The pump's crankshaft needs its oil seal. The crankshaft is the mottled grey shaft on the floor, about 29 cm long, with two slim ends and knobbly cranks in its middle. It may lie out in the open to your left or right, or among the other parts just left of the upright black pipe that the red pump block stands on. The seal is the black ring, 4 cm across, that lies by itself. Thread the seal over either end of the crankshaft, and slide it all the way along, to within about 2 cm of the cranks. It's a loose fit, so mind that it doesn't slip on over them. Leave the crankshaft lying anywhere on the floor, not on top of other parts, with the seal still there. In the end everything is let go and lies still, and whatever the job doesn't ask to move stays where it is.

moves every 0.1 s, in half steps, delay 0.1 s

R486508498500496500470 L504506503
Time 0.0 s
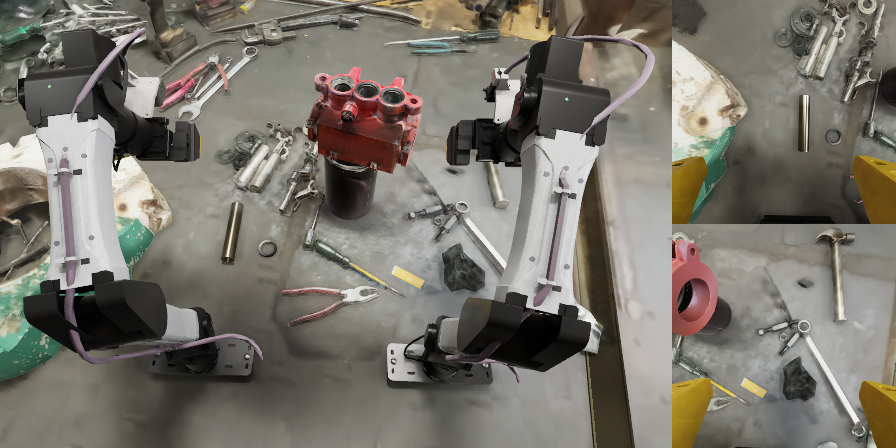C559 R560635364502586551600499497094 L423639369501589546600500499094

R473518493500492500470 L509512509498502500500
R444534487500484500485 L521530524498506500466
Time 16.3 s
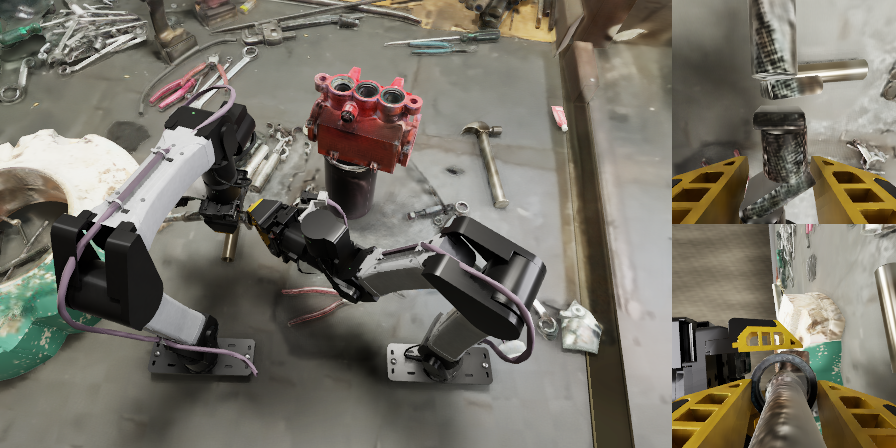C559 R458670356420515558511599489039 L446676358491600502512499599038

R498504500 L504500498
R500504498500500500520 L506500497
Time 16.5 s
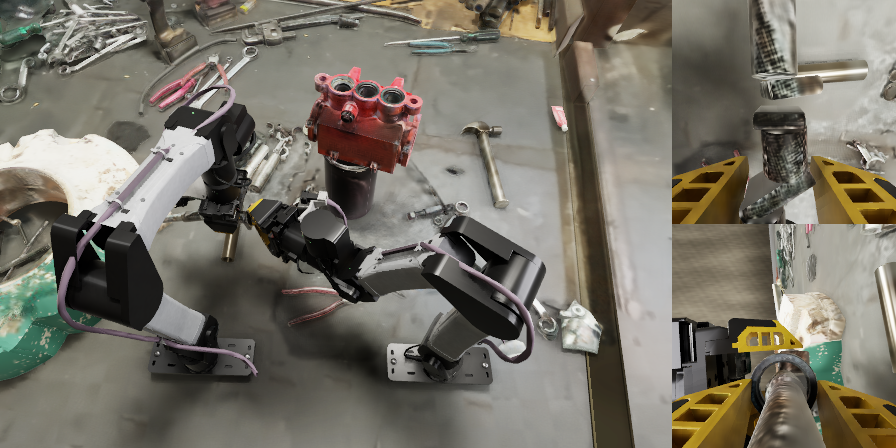C559 R457670356420515558511599489039 L446676358491600502512499599038

R500504498500500500520 L506500497
R500504498500500500517 L506500497
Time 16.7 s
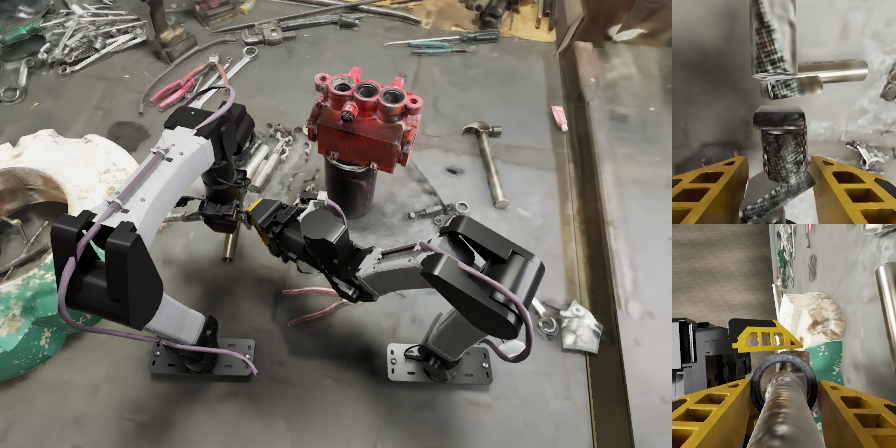C559 R457670356420515558511599489057 L447676357494600501512500599038

hold
L490500503503498508490
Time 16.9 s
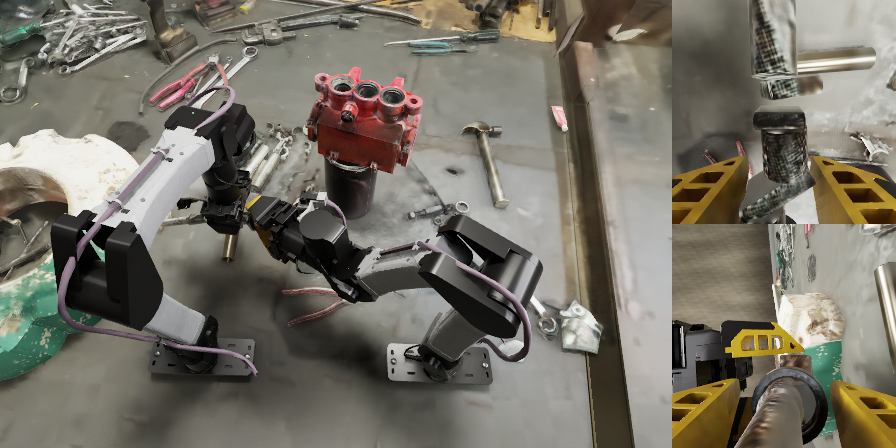C559 R457670356420515558511599489057 L448676357496600500512501599038

L490500503503498508490
R503502496 L490498503503498508490
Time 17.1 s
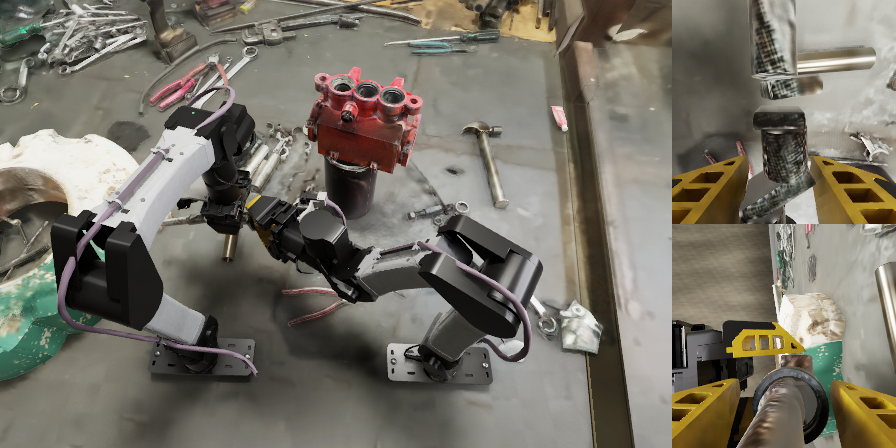C559 R457670356420515558511599489057 L448676357496600500513500599038

R505502495 L490500503503498506490
R520500485 L492500503
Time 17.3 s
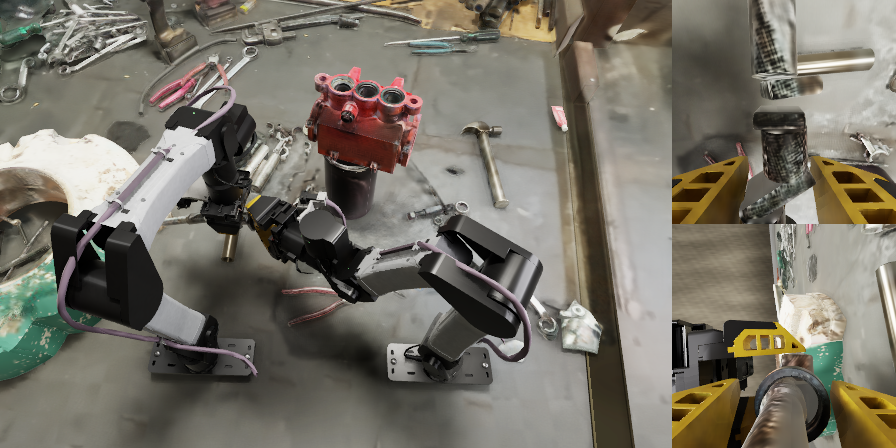C559 R457670356420515558510599489057 L448676357494600500513500599038

R535498473 L494500501
R563492458 L488500502
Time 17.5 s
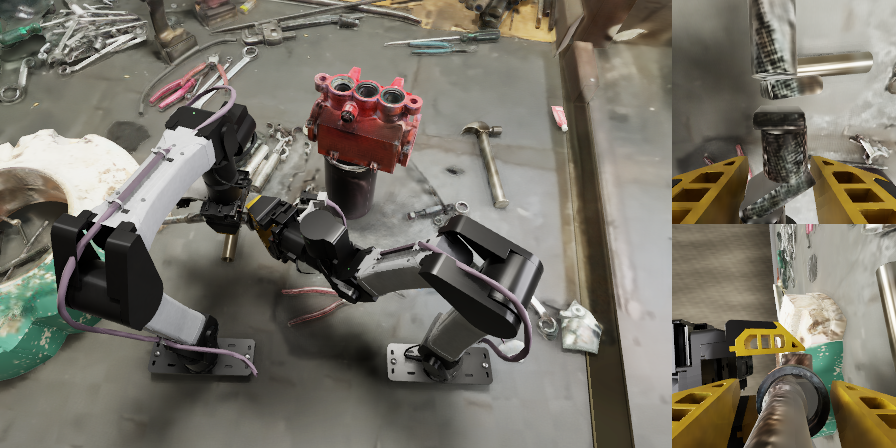C559 R458669355420515558510599489058 L447676357493600501513500599038

R580488449 L482502502
R589478458 L468512488501496504490
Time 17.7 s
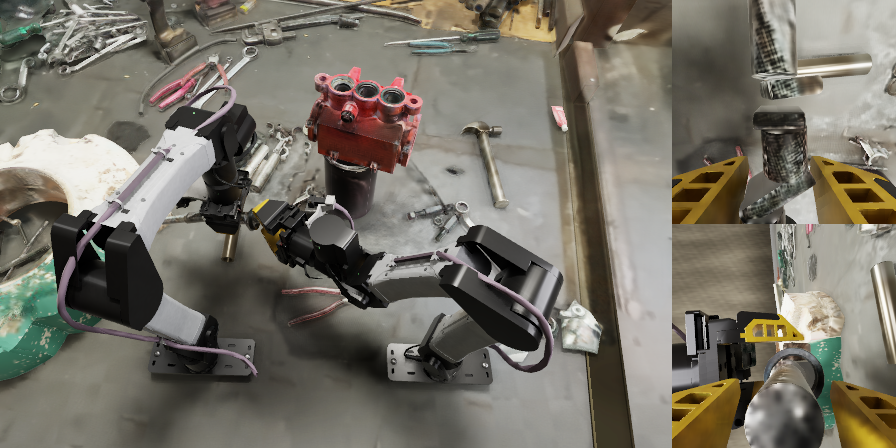C559 R464668351420515558511599489058 L447676358493600501513500599038

R591468470 L450524474501494508490
R590464480 L445544447500490514490
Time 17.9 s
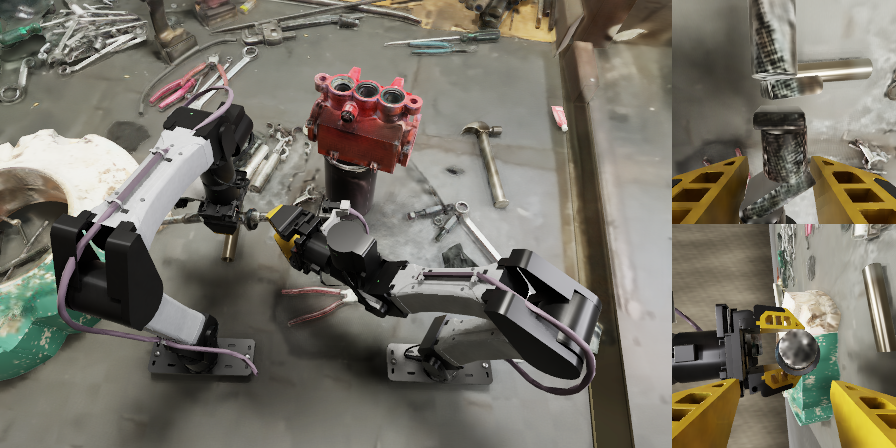C559 R471665348421516559511599488058 L444678356492600500510501599038

R587462485 L447554430501486520490
R567474485502494500500 L454568427501484520490
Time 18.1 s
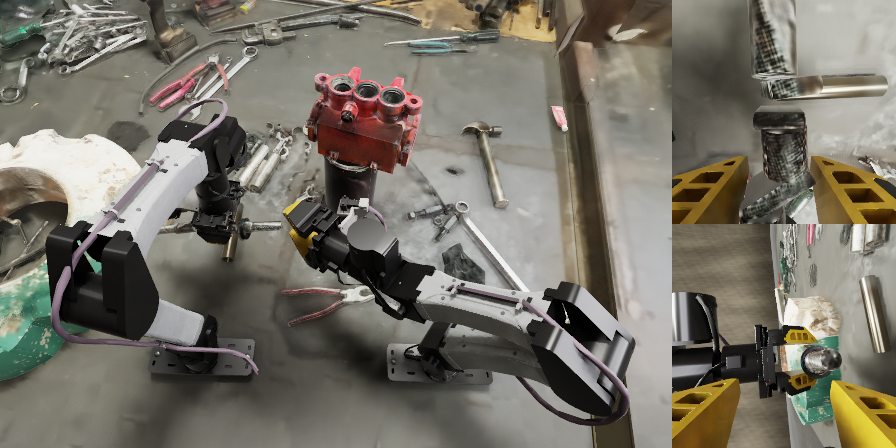C559 R480660348422515561510599488058 L440682351488599499508502600038

R544484484502490498500 L459580433503482520490
R520500485501490496500 L464590442503482520490
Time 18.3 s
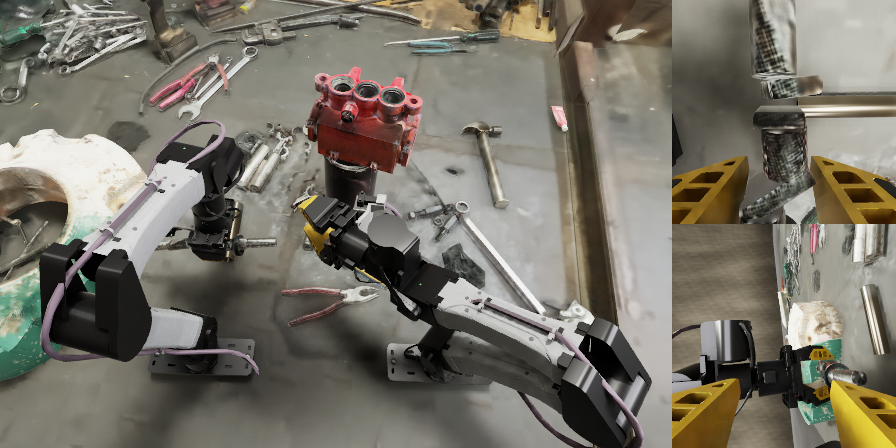C559 R484658348422515561509599488058 L437689346483599499504501600038

R507504489502490498500 L467594446501482520490
R501504492502492498500 L471584459498486516490
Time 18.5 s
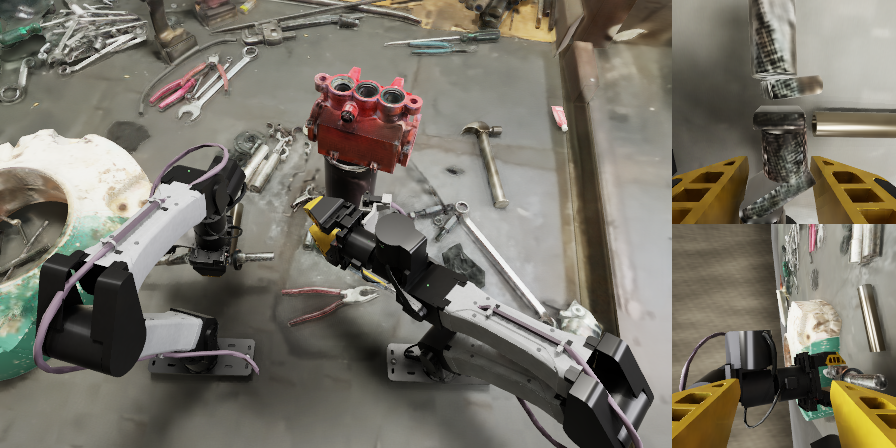C559 R485657347421515560509599488058 L435697341480598499500501600038

R503506494502496498500 L476572473500490514490
R503506496 L482556484499494510490
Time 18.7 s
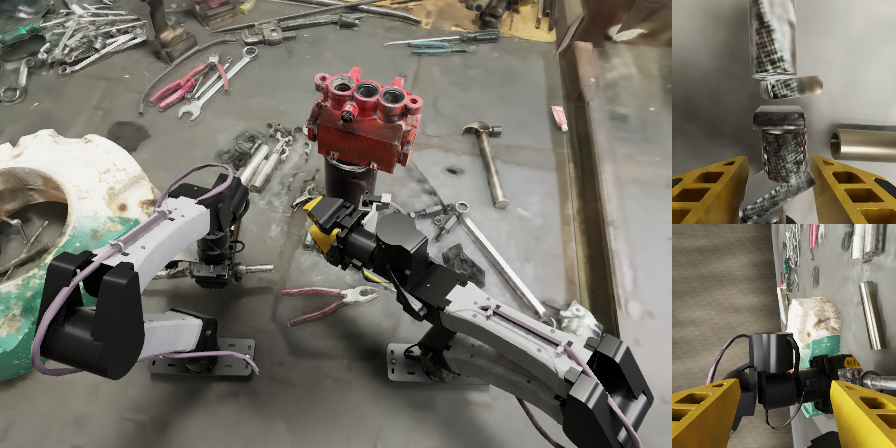C559 R485657347421515559509599488058 L434703339479598499497500600038

R503506496 L484548488497498510490
R503508496 L484546484493498509490
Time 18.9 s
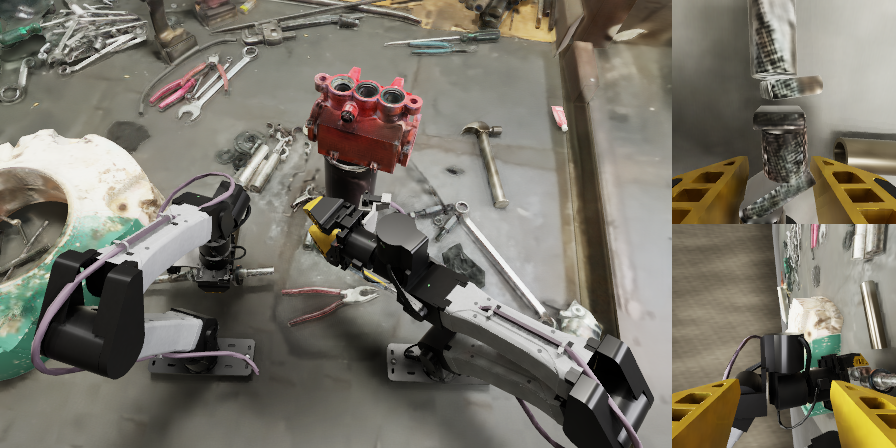C559 R485657347420514559509599489058 L434706340479598501496498600038

R504510498 L484544482493498509490
R502512498 L484536482493500509490
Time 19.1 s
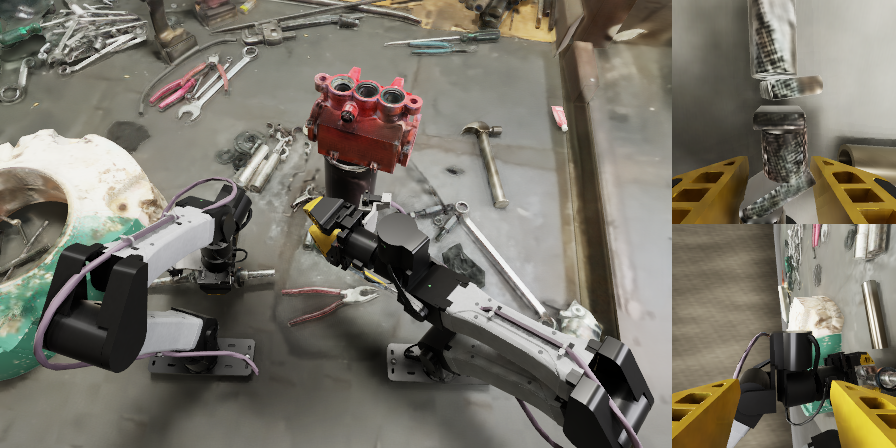C559 R485657346420514558509599490058 L434709340478598501496498600038

R502512498 L484528482493500509490
R500510500 L484520484493500509490
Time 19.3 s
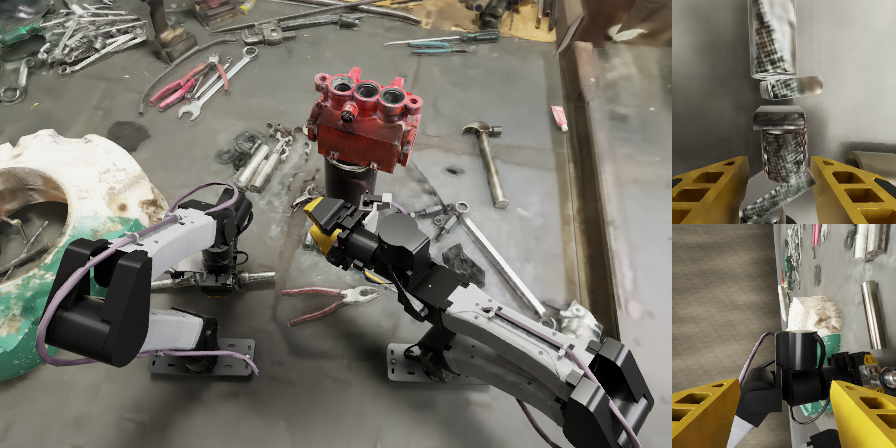C559 R485658346420515558510599489058 L434711340478598501496498600038

R500504500 L484516484493500509490
L484514484495500509490
